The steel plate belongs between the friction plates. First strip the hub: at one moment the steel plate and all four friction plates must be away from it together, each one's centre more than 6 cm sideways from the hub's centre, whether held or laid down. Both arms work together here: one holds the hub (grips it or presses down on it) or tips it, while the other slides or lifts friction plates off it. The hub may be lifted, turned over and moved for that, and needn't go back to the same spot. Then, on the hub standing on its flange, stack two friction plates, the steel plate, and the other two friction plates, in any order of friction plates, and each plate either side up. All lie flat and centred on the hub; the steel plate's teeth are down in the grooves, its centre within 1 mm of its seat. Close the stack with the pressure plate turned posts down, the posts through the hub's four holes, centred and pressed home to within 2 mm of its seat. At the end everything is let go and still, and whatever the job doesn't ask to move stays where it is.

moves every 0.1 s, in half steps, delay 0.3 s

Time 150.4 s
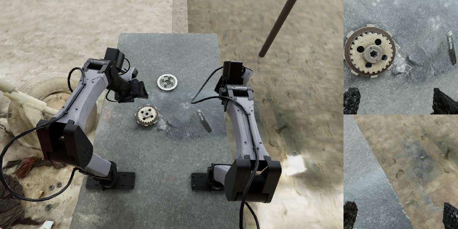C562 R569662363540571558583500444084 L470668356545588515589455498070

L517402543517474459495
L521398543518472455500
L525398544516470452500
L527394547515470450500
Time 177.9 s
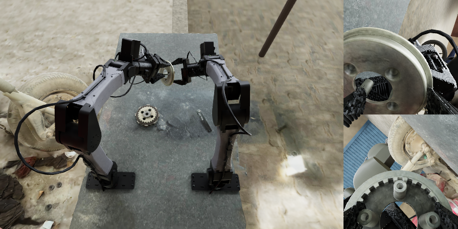C562 R497666387406531510514564424067 L498657385574553541545415528059

R495500497 L509474514509500496500
R495500497 L508476512507500497500
R495500497 L508480510505502497500
R495500497 L508480510
R495498497 L508480510
R495500497 L508480510
R495500497 L508480510
R495498497 L507480508
R495498497 L505484503
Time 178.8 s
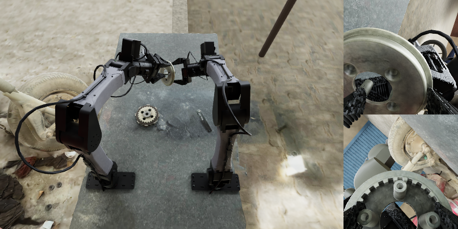C562 R498667388406532510513564424067 L498657386575553541545415528059

R496498499 L502486500
L500486500
L498486500
L498486500
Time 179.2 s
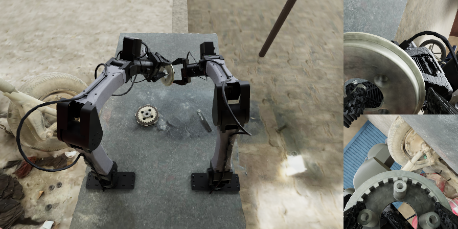C562 R497667387406531509514563424067 L499656387575552541545415527059

L498486500
L498486500
L498486500
L498486500
L498488498
L498492498
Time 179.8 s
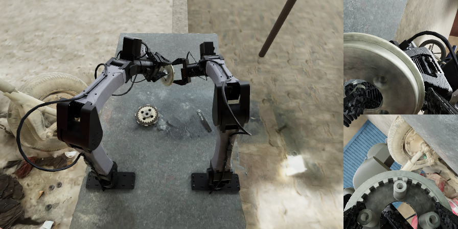C562 R497667387405531509514564424067 L499656387575552541545415527059

L498494498
L498494498
L498494498
L498494498
L498494498
L498494498
L496494499
L496494499
L498494500
L498496500500498500490
L496496499500498500490
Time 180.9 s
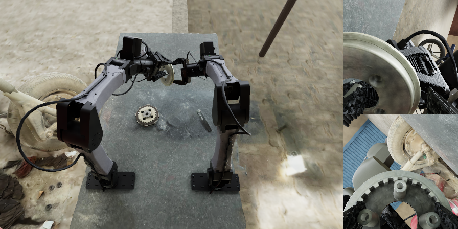C562 R497666387405531509514564425067 L499655387576551540544414527059

L496496499502498500486
L496494499502498500491
L496496499502498500479
L494498499500498502483
L494500499499498504487
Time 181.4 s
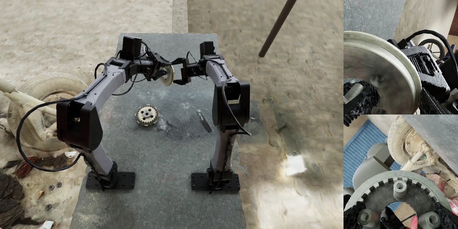C562 R497666387405531509514564425067 L499655387576551540544414527043

L494500499499498504487
L494500499499498504487
L494500499
L494500499
L495502497
L495502497
L494502499
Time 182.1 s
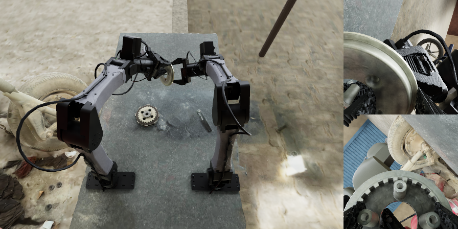C562 R497666387405531509514564425067 L500654387576550541543414526038

L495502497
L495504497
L495504497
L494504499
L494504499
L495504497
L494504499
L494504499
L495504497
L494504499
L495504497
L494504499
L494504499
L494504499
L495504497
L494504499
L494504499
L495504497
L495504497
L494504499
L494504499
R500502500500500498514 L495504497
R500502500500500498508 L495504497
R500502500500500498519 L494502499
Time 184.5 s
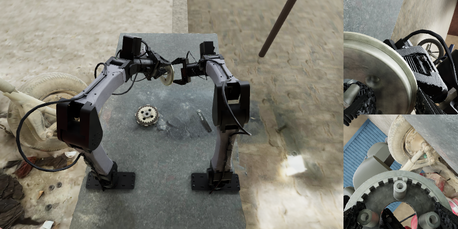C562 R497666387405531509514564425067 L500654387576551541543414526038

R500502500500500498511 L498498500
R513506507500500498508 L498496502
R523510515 L500494502
R545506508499498496500 L483494484504502501490
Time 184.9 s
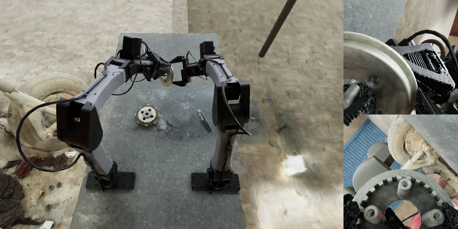C562 R497666387405531509514565425084 L499655387575552540544415528038

R568508498495500495500 L468496469501504504490
R584496498498508491500 L467500456500504510490
R591482497501514488500 L468506448499504516490
R571480495501514488500 L478508452501502516490
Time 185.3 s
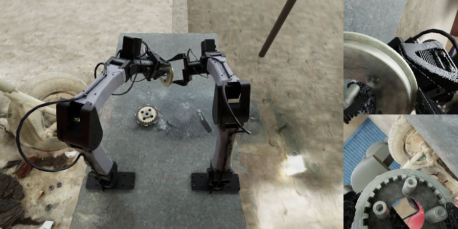C562 R499665389406532509516568428088 L499655387575553540545415528038

R571484495501516486500 L480526451500502527490
R577486496503520484500 L479542446499500535490
R573486495503520484500 L482546449497500534490
R578480490503522486500 L482552443496500538490
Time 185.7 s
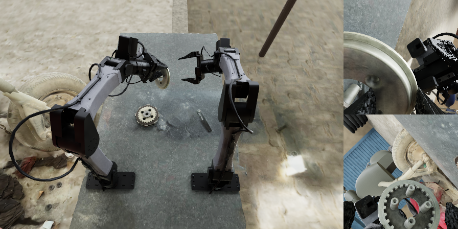C562 R513664391408535517513569429088 L495654382572557540550418528038

R579480484503522488500 L478554442497500540490
R565486483500518492500 L478548448498500536490
R559488484499516494500 L475550445497500540490
R549490482499514494500 L471554443498498547490
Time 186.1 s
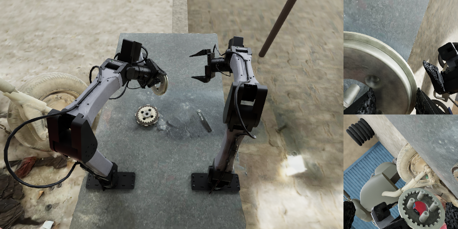C562 R525661393413539529509572431088 L493659376562568539562427529038

R529496480497510495500 L467562436495496552490
R516496481497506497500 L464564431494494554490
R506498483495504497500 L457564433494492556490
R501500484495502497500 L453566435496492558490
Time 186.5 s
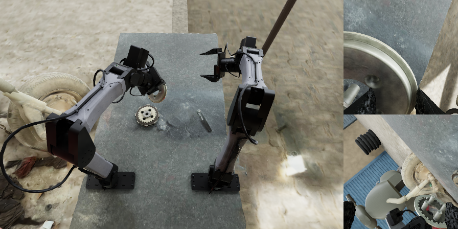C562 R535659393416540537505573432088 L492664368548579538574440530038

R501500484495502497500 L450572436493492560490
R501500484494502499500 L448580436490490563490
R501498484 L438574437492484564490
R501498484 L429572440494480566490
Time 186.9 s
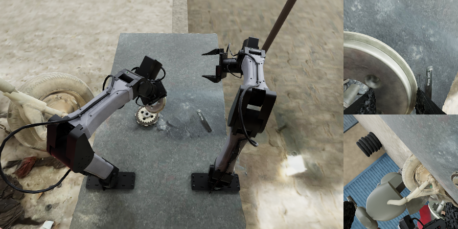C562 R536659392417541538505573432088 L491672359528589536587461529038

R501498484 L428578437491482570490
R501498486 L433580432491486572490
R501498486 L442576438490490565490
R501498486 L446568447490494557490
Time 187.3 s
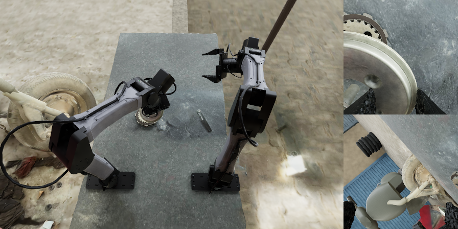C562 R536659392417541538505573432088 L488678350505593536594483531038

R501498486 L446556466490494545490
R501498486 L448550476490494537490
R501498484 L463540492491496525490
R501498484 L477534501492498517490
